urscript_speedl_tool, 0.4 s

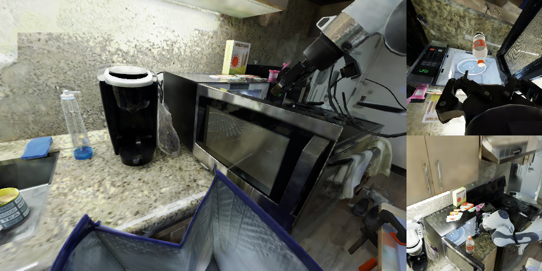R 246 85 523, -42 82 40, -69 0 -72, 88. Camera 368, 4 44 90, 100 -8 0

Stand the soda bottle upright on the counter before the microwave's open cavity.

halt
